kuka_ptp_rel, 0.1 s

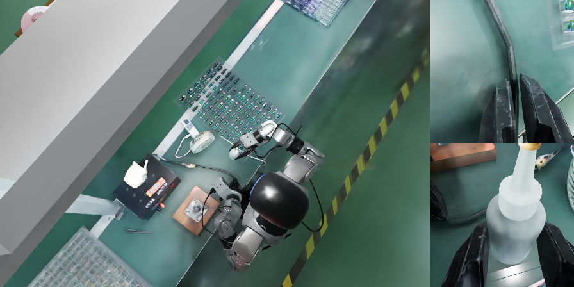R joints 9 -30 -9 -28 11 22 70, 207 -111 73, 35 83 -44, 92 -39 0, 32. L joints 2 20 -25 -41 -91 58 53, 149 -33 19, 34 -64 -68, -25 -76 59, 5. Camera 115 142 1213, 15 -21 -97, -81 -59 0

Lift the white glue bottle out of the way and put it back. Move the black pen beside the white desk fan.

R: GRIP(21.9)
L: PTP_REL {A1 0.00, A2 0.06, A3 -0.13, A4 -0.03, A5 0.10, A6 -0.14, A7 -0.15}
L: GRIP(0.0)
